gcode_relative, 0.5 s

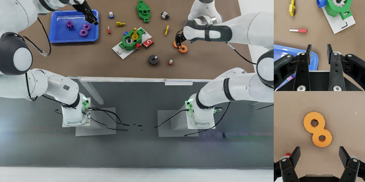R 344 -296 75, -2 0 -100, 29 -96 -1, 83. L 419 256 179, -3 -41 -91, -95 -26 15, 33. Camera -281 14 1001, 31 -1 -95, 1 -100 1

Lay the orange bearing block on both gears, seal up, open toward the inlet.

T1 G91 G1 X-0.7 Y-2.1 Z-11.7 A0.4 B0.0 C0.9 S83.7
T2 G91 G1 X0.6 Y1.5 Z0.9 A0.1 B-0.1 C0.1 S32.9
